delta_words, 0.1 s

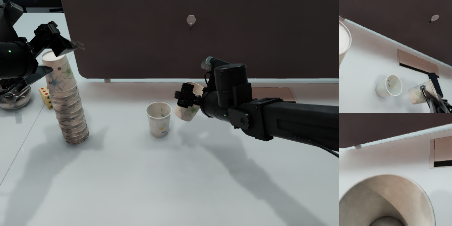R 60 439 570, -40 44 80, 88 44 19, 66. L -219 283 496, 40 42 81, 76 -64 -4, 81. Camera 583, 0 65 76, 100 0 0

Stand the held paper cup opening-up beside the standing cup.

R right 4 down 49 away 24 tipaway 11 ccw 11 tipright 19 close 10 L left 47 down 12 away 22 tipaway 12 cw 14 tipleft 24 open 1
